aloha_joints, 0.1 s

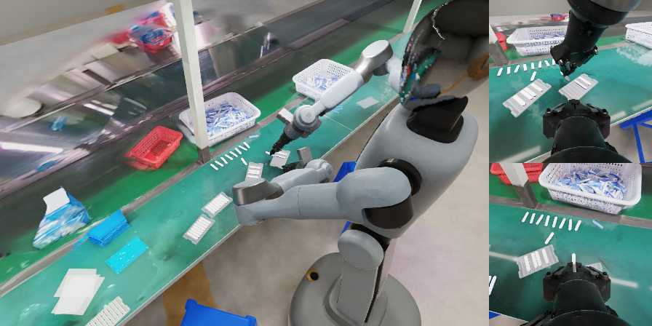R joints 25 47 -83 107 130 -10 56, 515 -141 41, 45 3 -89, 6 -100 0, 8. L joints -3 -72 82 -105 -92 -4 -64, 441 -128 11, 68 -36 -64, -47 -88 -1, 0. Camera -13 731 1016, 43 -55 -72, -79 -61 0
[-0.058, -1.264, 1.428, -1.832, -1.601, -0.062, -1.112, 0.00, 0.441, 0.813, -1.445, 1.860, 2.274, -0.180, 0.975, 0.07]

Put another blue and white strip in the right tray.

[-0.058, -1.264, 1.428, -1.832, -1.601, -0.062, -1.112, 0.00, 0.430, 0.731, -1.445, 1.912, 2.188, -0.257, 0.904, 0.00]
